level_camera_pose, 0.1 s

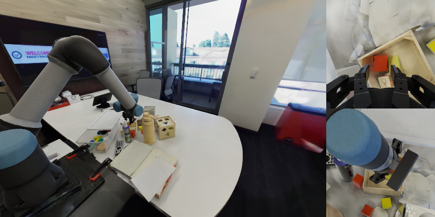R -323 556 873, -34 92 21, 85 39 -35, 40. Camera 646, 0 43 90, 100 0 0
R419639468466592521585539465040

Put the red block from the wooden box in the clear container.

R418643469466592520585539465039
